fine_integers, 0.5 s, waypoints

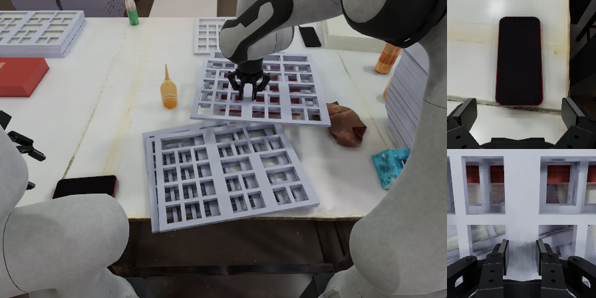R 592 -74 125, 1 -2 -100, -10 -99 1, 27. L 304 500 106, 5 -50 -87, -100 -9 0, 85. Camera -161 28 714, 66 -2 -75, -2 -100 1
59162,-7419,12503,31218,-1617,194,2673,30449,49975,10646,20237,-18475,5415,8496

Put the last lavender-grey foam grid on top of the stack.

67932,-9046,12459,31219,-1604,138,813,30455,49968,10641,20242,-18475,5412,8500
